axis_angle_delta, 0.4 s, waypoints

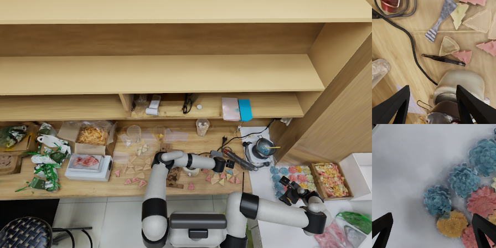R 237 -549 83, 23 24 -94, 71 -71 -1, 89. L 412 -131 157, 38 -1 -92, -89 26 -37, 52. Camera -114 45 1346, 55 -1 -83, 0 -100 1

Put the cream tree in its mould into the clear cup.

right position: 0.0 0.0 0.0
left position: 2.2 -1.8 -8.1; rotation: 0.39 0.92 -0.10 12.3; gripper: 5.1
